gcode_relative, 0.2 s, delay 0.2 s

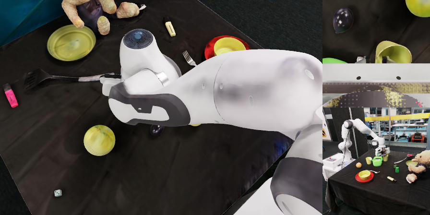R 589 54 70, 6 7 -100, 64 76 9, 26. Camera 244 245 761, 35 -30 -89, -64 -77 1

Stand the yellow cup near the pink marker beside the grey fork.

G91 G1 X-0.3 Y0.1 Z0.2 A0.0 B0.0 C0.0 S26.3
